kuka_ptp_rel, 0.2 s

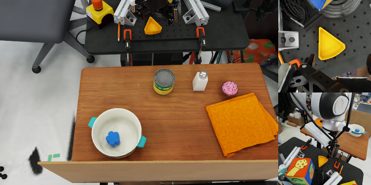R joints 7 -1 -13 -166 3 152 8, 276 -18 65, -23 9 -97, 30 96 1, 89. Camera 853 -56 645, -46 -2 -89, -2 100 -2

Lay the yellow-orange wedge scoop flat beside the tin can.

PTP_REL {A1 -0.31, A2 -0.33, A3 -0.10, A4 -0.68, A5 -0.17, A6 0.05, A7 -0.06}
GRIP(88.9)
